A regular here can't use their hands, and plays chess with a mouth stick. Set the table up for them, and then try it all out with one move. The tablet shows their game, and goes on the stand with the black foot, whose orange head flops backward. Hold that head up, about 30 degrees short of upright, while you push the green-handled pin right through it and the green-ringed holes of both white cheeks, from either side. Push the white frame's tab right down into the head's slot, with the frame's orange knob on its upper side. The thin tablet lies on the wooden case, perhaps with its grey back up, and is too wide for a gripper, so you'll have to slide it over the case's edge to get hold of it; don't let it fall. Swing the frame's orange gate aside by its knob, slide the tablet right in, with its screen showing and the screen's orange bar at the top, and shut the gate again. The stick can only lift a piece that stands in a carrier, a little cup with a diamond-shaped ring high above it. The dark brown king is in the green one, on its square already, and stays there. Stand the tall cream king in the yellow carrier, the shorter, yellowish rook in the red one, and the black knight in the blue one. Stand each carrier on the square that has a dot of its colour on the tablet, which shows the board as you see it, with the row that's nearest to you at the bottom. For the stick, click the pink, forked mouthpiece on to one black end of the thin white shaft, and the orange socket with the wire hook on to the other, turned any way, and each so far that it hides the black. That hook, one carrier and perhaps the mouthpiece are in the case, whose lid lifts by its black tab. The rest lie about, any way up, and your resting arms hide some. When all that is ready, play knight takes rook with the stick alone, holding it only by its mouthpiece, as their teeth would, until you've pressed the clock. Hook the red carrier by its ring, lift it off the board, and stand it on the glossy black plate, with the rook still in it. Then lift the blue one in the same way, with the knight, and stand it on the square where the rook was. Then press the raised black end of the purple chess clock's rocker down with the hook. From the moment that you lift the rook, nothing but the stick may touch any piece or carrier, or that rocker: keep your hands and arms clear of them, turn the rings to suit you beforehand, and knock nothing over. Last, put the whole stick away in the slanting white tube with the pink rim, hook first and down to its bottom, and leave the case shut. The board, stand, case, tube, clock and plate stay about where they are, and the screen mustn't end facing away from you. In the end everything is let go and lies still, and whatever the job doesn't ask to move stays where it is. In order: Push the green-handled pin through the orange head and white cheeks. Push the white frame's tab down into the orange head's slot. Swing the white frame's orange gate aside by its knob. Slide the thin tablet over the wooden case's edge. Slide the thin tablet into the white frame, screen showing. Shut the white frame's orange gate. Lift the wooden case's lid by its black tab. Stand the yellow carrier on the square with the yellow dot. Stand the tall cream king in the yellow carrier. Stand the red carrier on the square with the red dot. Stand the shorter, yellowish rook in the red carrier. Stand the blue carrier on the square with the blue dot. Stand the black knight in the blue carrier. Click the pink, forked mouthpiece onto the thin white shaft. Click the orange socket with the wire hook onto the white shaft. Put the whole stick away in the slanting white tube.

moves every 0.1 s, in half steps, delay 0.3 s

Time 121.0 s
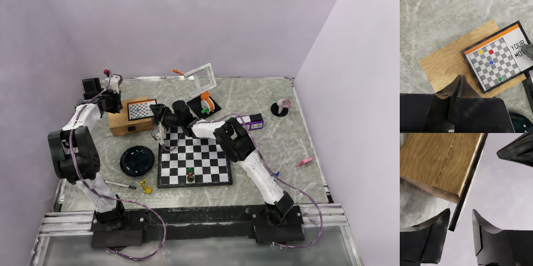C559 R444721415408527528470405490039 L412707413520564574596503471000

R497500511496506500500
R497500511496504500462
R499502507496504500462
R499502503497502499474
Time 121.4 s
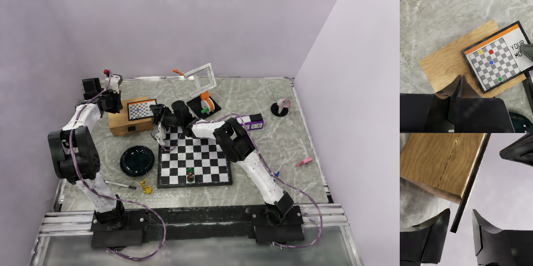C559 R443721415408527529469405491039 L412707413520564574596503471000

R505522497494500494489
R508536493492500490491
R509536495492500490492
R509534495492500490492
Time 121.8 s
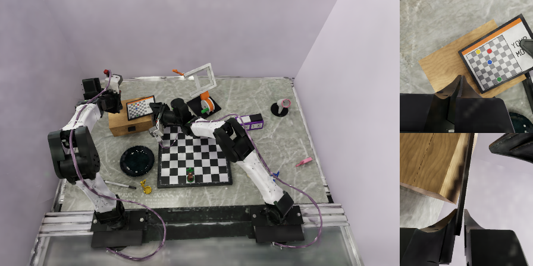C559 R442717417407523530473404490010 L412707413520564574596503471000

R506516494492500490492
R505496493492500490492
R501474493493500492492
R495456491495500491492
R495458491496500493492
R496464493
R497470495
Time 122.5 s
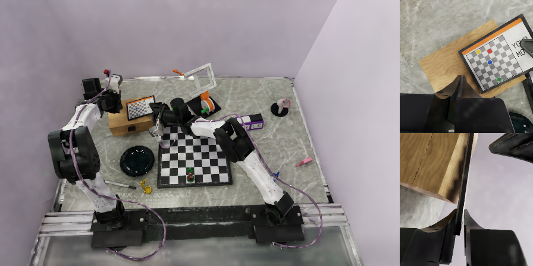C559 R442716417408525530472404492009 L412707413520564574596503471000

R498472497
R498468497
R498468497
R498470497
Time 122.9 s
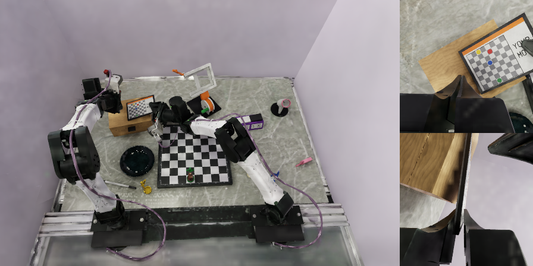C559 R442715417409528530469405494009 L412707413520564574596503471000

R497474499
R498480501
R498484501
R498486501
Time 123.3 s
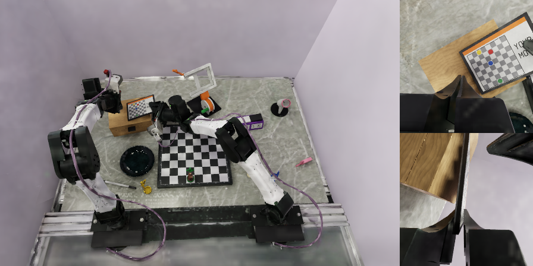C559 R442714416409529530468405495008 L412707413520564574596503471000

R498486501
R498486501
R498488501
R498488501
R498490501
R499490503
R498490501
R498490501
R499490503
R498492501
R498492501
R498492501
R498492501
R498492501
R498492501
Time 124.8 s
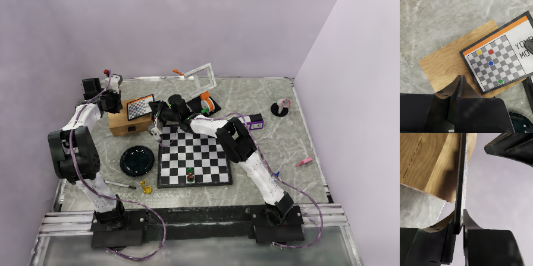C559 R442713416409529530468405495007 L412707413520564574596503471000

R498492501
R499492503
R499494503
R499492503
R498494501
R498494501
R498494501
R498494501
R499496503
R501496502
R501496502
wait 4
L526486490496504489500
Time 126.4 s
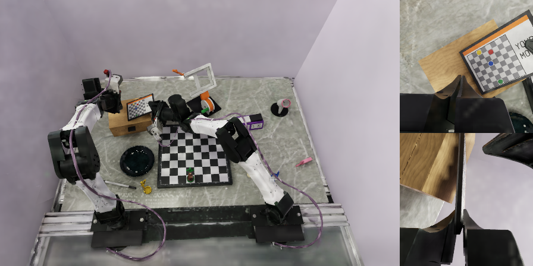C559 R441713416409528530468405494007 L412707413520564574596503471000

L553472480492510477500
L562466475490512474500
L574448468489514467514
L584428470490514465505
L573422475493512467505
R500488500 L578414471492512465500
R500476500 L581412464491514464506
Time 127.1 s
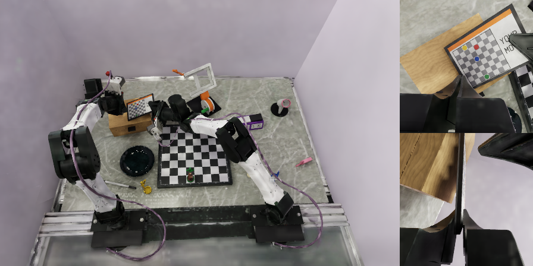C559 R441712416409528530468405494007 L419708410531566569594490468005

R500472500 L572420465491512468506
R518450499 L577418462490514465508
R535430497 L581416460487514464506
R538426495 L572420465489512467500
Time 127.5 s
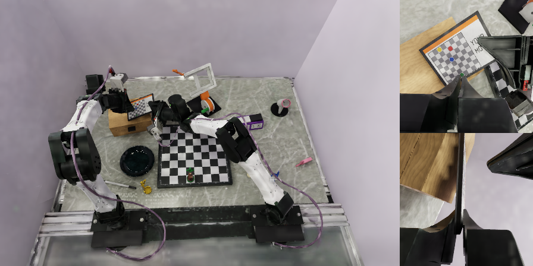C559 R441712416409528530468405494007 L428702407544564563590474464003

R557428482 L572420465487512468500
R571438475503502505494 L570424461485512469500
R583458463 L570422461485514469500
R578458455504500507494 L573422459484514468508
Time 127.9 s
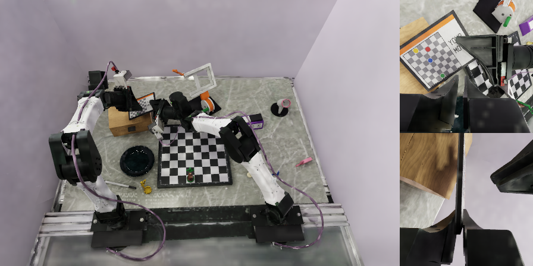C559 R444707415409530530467406495007 L438696403556561556583459461010

R570446450509500511494 L574424457483514469508
R568440446510500515494 L572426457480514468506
R566436443511502517494 L572426457478514469505
R566438443512504518494 L571428458476516470500
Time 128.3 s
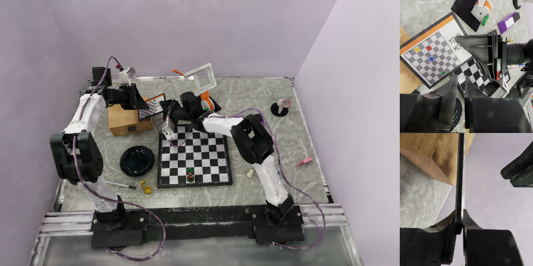C559 R457705410411534531464407500007 L447690400567557548575446461015

R566442443510504517494 L570434457475516471500
R567446444508506518494 L570440457473516472505
R571450447507506517494 L568446458468516472500
R572452449507508517494 L566446459468516472500
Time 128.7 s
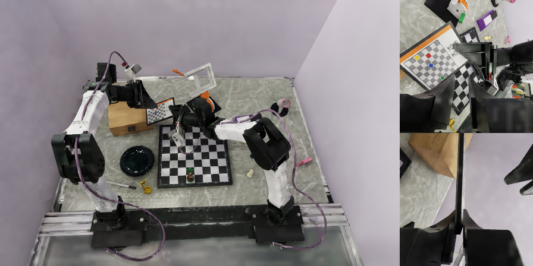C559 R468701401411531532467406498007 L456682396576551540565435461022

R572456449506508515494 L566444459467516473500
R571458447504508516494 L565444457468516475500
R571462447504510516494 L565442457468516475500
R574464448504510516494 L564440458468516475500
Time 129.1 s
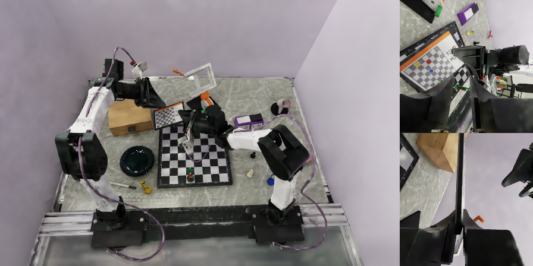C559 R479696391410527535470405497007 L465677392584546529554424465026

R574466448504512516494 L563442456466516476500
R575468449502512515494 L562440459466516476500
R576468451502512515494 L562440459467516477500
R576470451500514516494 L562440459467516477500
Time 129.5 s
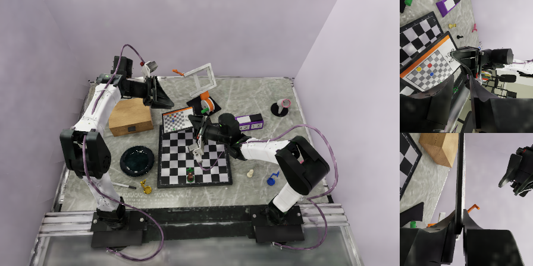C559 R490692382410522537475403496007 L475671388590540518544415472026

R576474451500514516494 L560440460467516477500
R576478451498514517494 L541450470476512481500
R577482453498516517494 L524458482485508485500
R578488455495518516494 L510466492494506490500
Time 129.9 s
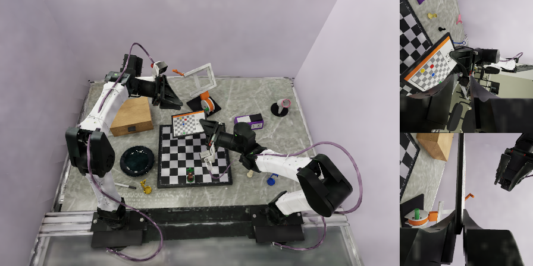C559 R501686373410516541481402495007 L484666383594534506535408482026

R578496455493518516494 L505472497498504492500
R576504456490518515494 L503474498501504493500
R577512457487518514494 L503478496500504496500
R577520457485518515494 L503480496
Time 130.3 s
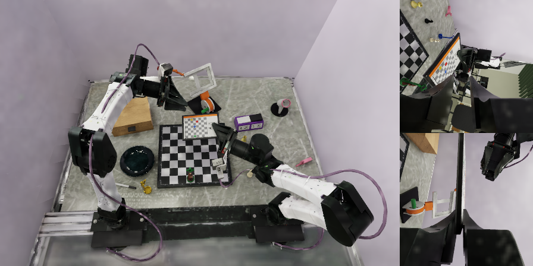C559 R512678364411504546490401491007 L488664381595530501530405489026

R578526459484518516494 L501488497
R575532463481518515494 L499498494
R562538496480522522494 L499506494
R546544529477524529494 L500506496
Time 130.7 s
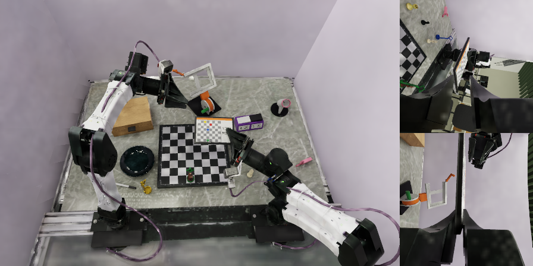C559 R524671355414492551501401487007 L488661381596527500527405487026

R509552570476522527494 L499504498
R487538592481520527494
R474502590496516530494
R486470561509514532494
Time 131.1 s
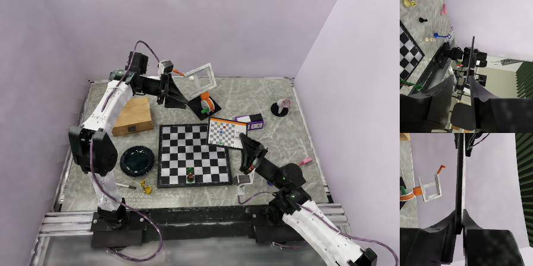C559 R532670351420482557512402487007 L488661380596527499527404489026

R487434535520510532494
R488404520526506531494
R483416523521504525494
R481440527512504518494
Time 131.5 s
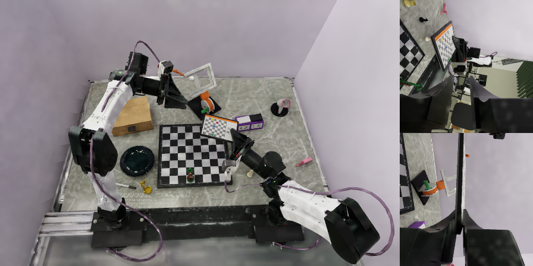C559 R528684365425492565512401502007 L488661380596527499527404489026

R483458523508504514494
R486468519507504512494
R487472518504504511494
R488472520504504511494
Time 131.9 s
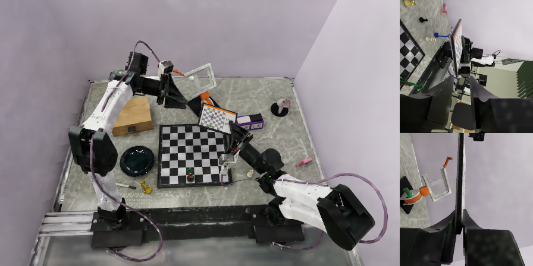C559 R525675368426481565520402494007 L488661380596527499527404488026

R487474518503504510494
R487474518503504510494
R492478514503504510494
R497482511503504510494
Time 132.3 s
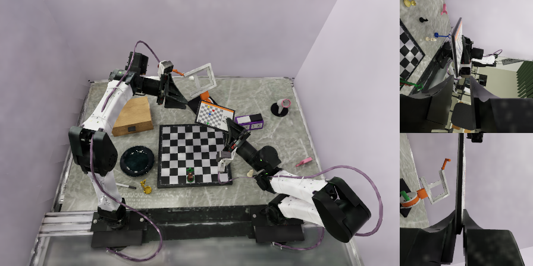C559 R523674370426480565521402493007 L488661380596527499527404488026

R499484507503504510494
R499484507502504508494
R499486507502504508494
R499486507502504508494
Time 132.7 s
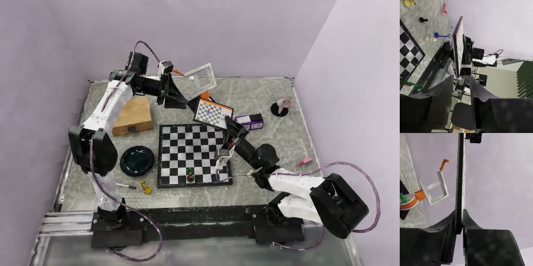C559 R522673371427479565521403493007 L488661380596527499527404488026

R498488505502502508494
R500490504501502506494
R501490502
R502494499
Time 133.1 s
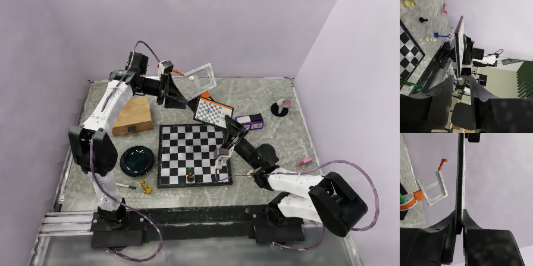C559 R522672372428478565523403492007 L488661380596527499527404488026

hold
hold
hold
hold
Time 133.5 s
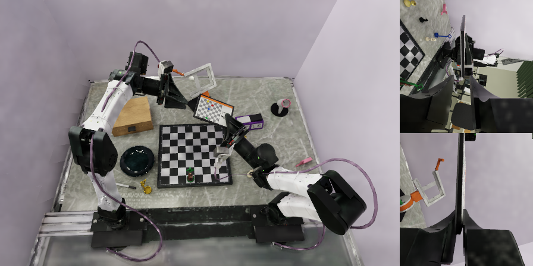C559 R522670372429475566525404491007 L488661380596527499527404488026

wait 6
L522504502500500500517
L538506502500500500517
R499504498 L548510503498500501513
R497506499 L545514503
R498506501 L533512507
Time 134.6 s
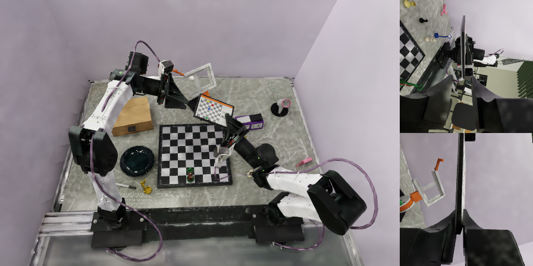C559 R522670372429475566525404491007 L489660380596527499527404487036

R498506501 L525514509495496503500
R498506501 L521516509495496503500
R498504501 L521518504495498503500
R500504500 L520518503
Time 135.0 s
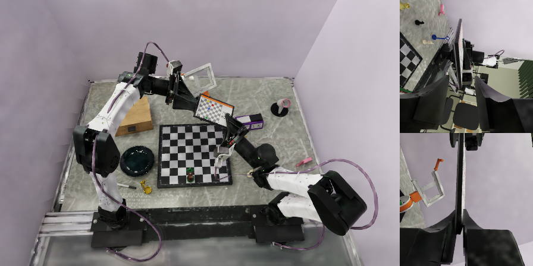C559 R522670372429475566526404491007 L495661380596527497526404486043

L519518501
L517518502495496503500
L511516503497496502500
L505514504497496502500
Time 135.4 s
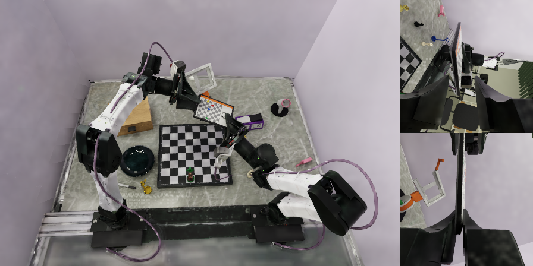C559 R522670372429475566525404491007 L499661380596527497526404486043

L502512503
L499510503
L498510501
L498512501
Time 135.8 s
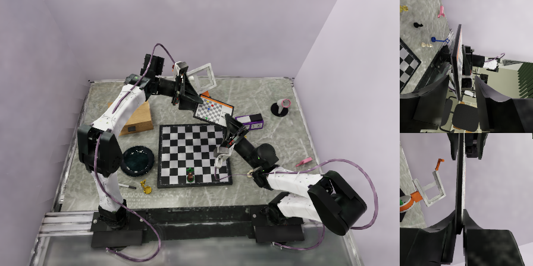C559 R522670372429476566525404491007 L501662381596527497526404487043

L498510501497498502460
L500504500498498501460
L500500500500500500470
L499498498500500500495
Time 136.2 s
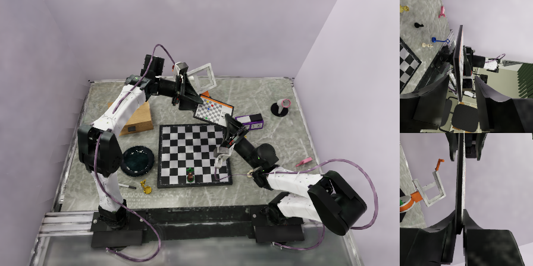C559 R522670372429476566525404491007 L501663381596527498527404488037

L499498498500500500495
L499498498500500500494
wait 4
R500502500502500499515
R500502500502500499515
R500502500500500500514
R499506503 L499494498
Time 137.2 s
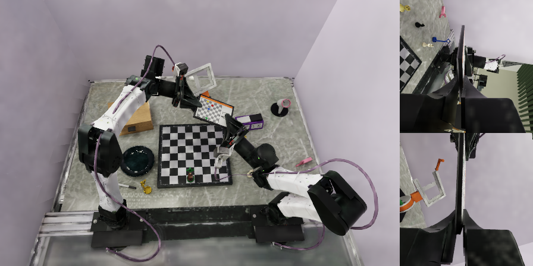C559 R522670372429475566525404491007 L501664381596528498527404489007

R499508503 L498492497
R499508503 L500494496
R501506502 L498494497
R501506502 L499494498
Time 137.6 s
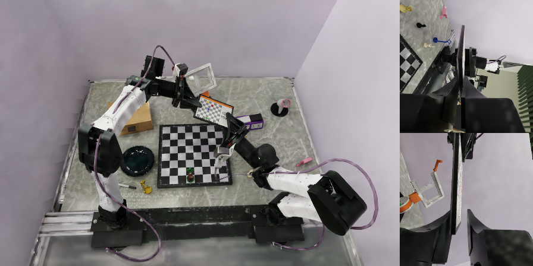C559 R522669372429474565526404490021 L501664381596529498528405489007

R501506502 L499494498
R500504500 L501494497
L501494497
L499494498
L499494498
L499494498
L501494497
L501492497
L501494497
L499494498
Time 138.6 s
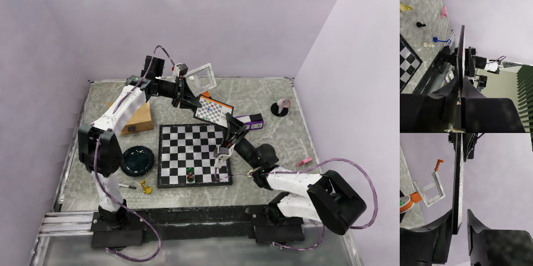C559 R522670372429475565525404491021 L501665381596529498528405489007

L499494498
L500494500
L500496500
L500496500
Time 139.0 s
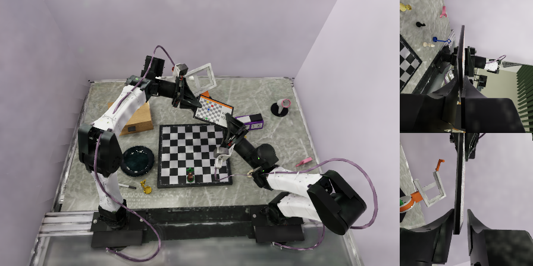C559 R521671372429476566525404491021 L501664381596528498528405489007

hold
hold
hold
hold
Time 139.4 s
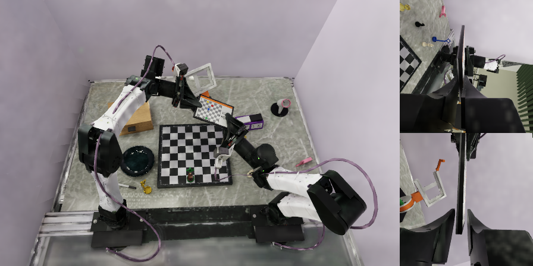C559 R521671372429476566525404491021 L501664381596528498528404489007

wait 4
R521506484
R543512467
R548522467495500503500 L479514516511492499495
R537524475489498509500 L457528530520484496495
R512526489484494509500 L454532532525482495494
R488542516472492516500 L439540543533478493494
R473540533466492521500 L436538554542474493495
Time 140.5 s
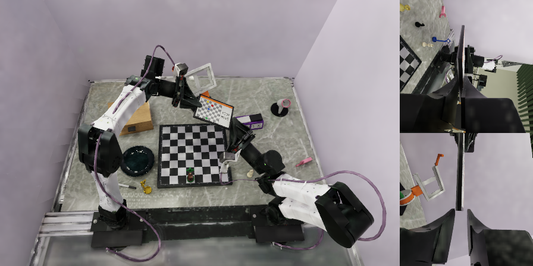C559 R528671367431474567526404489021 L501664381596528498527405488007

R471530534470492521500 L451534543537480496494
R471510543473496529500 L448536550539476497495
R469482547478496539500 L445536553544474496494
R470470542485496536500 L454536544537476497494
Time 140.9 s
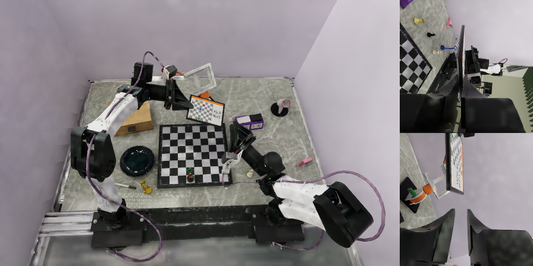C559 R528680369431481570530405503021 L492670385597524509526405481007

R466482546480496538500 L444538552540472498494
R467484548478498539500 L441536558546470500494
R469480543483498535500 L449532549538472499494
R468488550479498537500 L441536554541470500495
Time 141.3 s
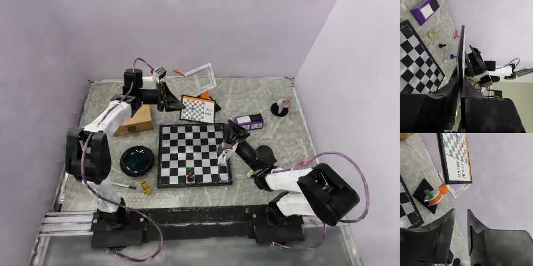C559 R525685375432485572539410518021 L485676389596520520525408471007

R469492551476500539500 L438536557546468500495
R471490546482498533500 L448532550538470499494
R470496553478500535500 L442538555538466499494
R468500554476500539500 L437544560539464501495
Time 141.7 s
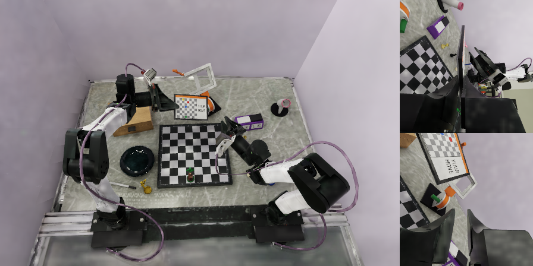C559 R522687381435486575550418528021 L477681394594514530526413459007

R472494548480500534500 L447544552532468500494
R469498551479500537500 L436556558530466500494
R468500554476502539500 L433558560533464498495
R473498550480500534500 L442548553529468498494
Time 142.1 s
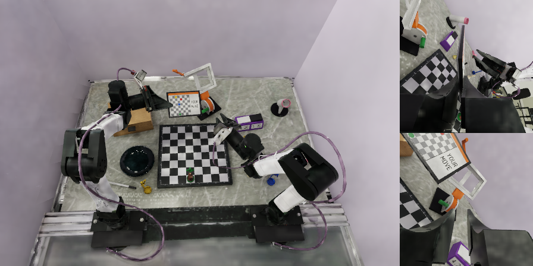C559 R518690388437488577560430538021 L470683398591507541530422446007

R470504553476502536500 L436552554530464497494
R469512556473502538500 L432548554533462498494
R472510552478502530500 L441538546530466497494
R470518558475502532500 L454542553528466496494
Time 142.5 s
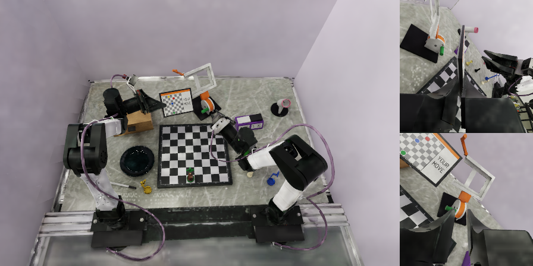C559 R514692394440488579570444545021 L463690404587501549535429439007

R469522559470502537500 L469536559528466496494
R473514550478502530500 L480524550523472496494
R474518551476502531500 L495514549516474496494
R475520546477502529500 L505494545514478497494
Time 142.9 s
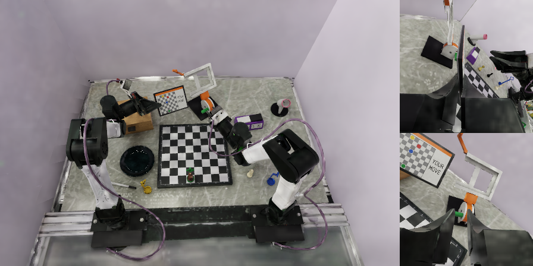C559 R511694400443489581577459549021 L456696409583494556541438433007

R474516551478502530500 L509484545514480497495
R478512539483502523500 L508492539510482497495
R482512533484502520500 L500504532504482495494
R483508530486502517500 L490510528503482496495
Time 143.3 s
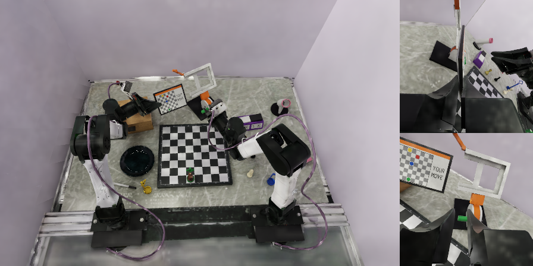C559 R507697406445491583582476551021 L456699412580491559544441432007

R482506533489500517500 L489510526503480496494
R483508532490500515500 L489508525503482496494
R484510529490500515500 L489508525503482496494
R484508529490500515500 L489508522503484496494
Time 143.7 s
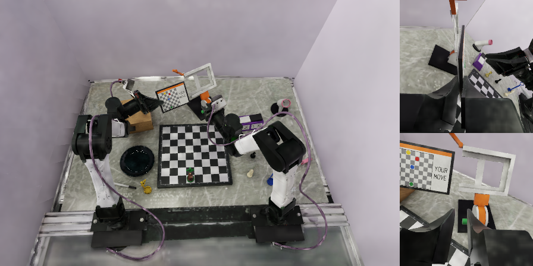C559 R505699410447492585585487551021 L458698414580490559543443431007

R483506530492500514500 L492504518503486496494
R487504526492500511500 L495498512503490498494
R489502522495500507500 L497494506502494499495
R493500516497500506500
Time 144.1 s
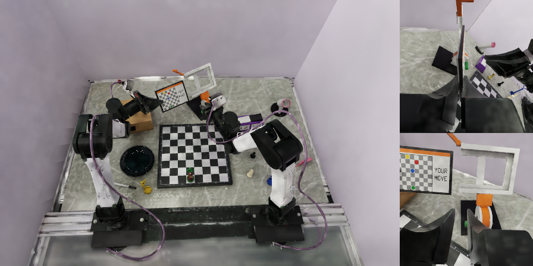C559 R504701413448494585585494552021 L457699416577489562546442433007

R493498516
R492496514 L500500496
R492496514 L502500495
R493498513 L502500495
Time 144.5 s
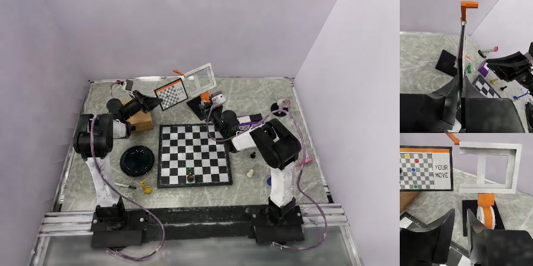C559 R504702414449495586586498551021 L457699417575487565548443434007

R498500508 L502500495
L502500495
L502500495
L502500495
